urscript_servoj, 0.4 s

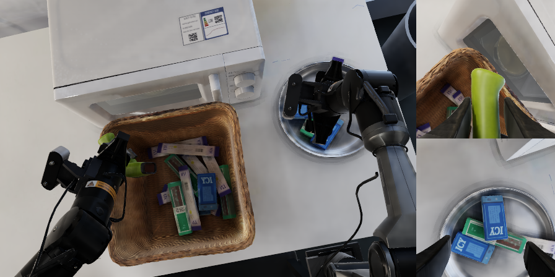R joints -8 96 -71 11 60 -79, 351 -291 158, 20 13 -97, 91 -38 13, 74. L joints -43 80 -66 37 55 -114, 309 116 256, 67 -3 -74, 57 -62 54, 31. Camera 158 -104 889, 22 6 -97, -16 -98 -10
servoj([-0.1327, 1.6683, -1.2422, 0.1926, 1.0550, -1.3796]) # right
rq_move(65) # right
servoj([-0.7583, 1.4013, -1.1522, 0.6462, 0.9641, -1.9824]) # left
rq_move(175) # left

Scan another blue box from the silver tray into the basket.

servoj([-0.1763, 1.7660, -1.3113, 0.1598, 1.0753, -1.4982]) # right
rq_move(255) # left
